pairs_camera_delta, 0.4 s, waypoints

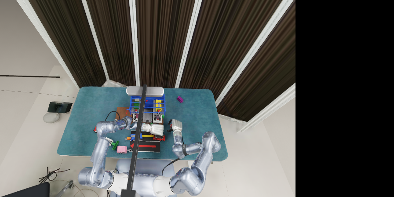R 165 231 1238, -72 22 66, 26 -80 54, 45, tips -24 92 114, -39 129 134, -34 77 77, -48 82 64, -65 80 58. L 71 292 1249, -4 56 83, 99 11 -3, 81, tips -3 80 134, 10 148 148, 13 82 72, 32 78 72, 49 80 66. Camera 1273, 0 -57 -82

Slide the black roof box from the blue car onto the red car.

R: position x=+3 y=-2 z=-3 rotation rx=-0.2 ry=-0.5 rz=-0.2 grip=+6 thumb thumb_x=+0 thumb_y=+0 thumb_z=-1 index index_x=+0 index_y=-1 index_z=+0 | L: position x=+5 y=+0 z=-1 rotation rx=+0.1 ry=-0.1 rz=+0.1 grip=+7 thumb thumb_x=+0 thumb_y=+1 thumb_z=-1 index index_x=+0 index_y=-1 index_z=+0
